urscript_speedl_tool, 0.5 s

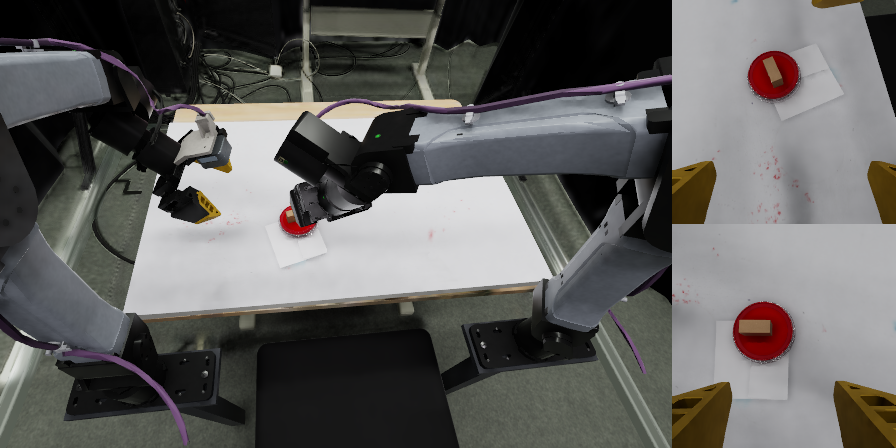R 0 462 352, -23 85 47, 92 3 40, 59. L -177 453 369, 67 75 -1, -1 0 -100, 92. Camera 583, 4 83 56, 100 -5 0

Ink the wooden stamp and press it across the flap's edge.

speedl(in_tool([0.000, -0.001, 0.000, 0.00, 0.00, -0.01]), a=5) # right
rq_move(91) # right
speedl(in_tool([0.000, 0.000, 0.000, 0.00, 0.00, 0.00]), a=5) # left
rq_move(0) # left
